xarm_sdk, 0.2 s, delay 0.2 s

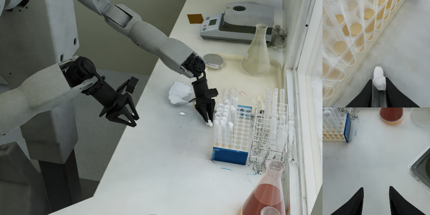R 441 -259 243, 71 -1 -70, -1 -100 0, 33. L 640 73 17, 37 -61 -70, -85 -52 0, 17. Base. Camera 718 -1150 994, -17 78 -60, 98 21 0
right.set_servo_cartesian([440.8, -259.4, 243.3, 179.8, -45.6, -0.2])
right.set_gripper_position(314)
left.set_servo_cartesian([639.6, 72.8, 17.3, 179.6, -45.7, -58.4])
left.set_gripper_position(165)
base.move(0.0, 0.0, 0.0)

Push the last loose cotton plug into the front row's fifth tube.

right.set_servo_cartesian([441.0, -259.5, 243.4, 179.7, -45.7, -0.2])
right.set_gripper_position(322)
left.set_servo_cartesian([620.7, 68.6, 42.7, 191.4, -42.3, -75.7])
left.set_gripper_position(112)
base.move(-0.1, 0.2, 0.0)
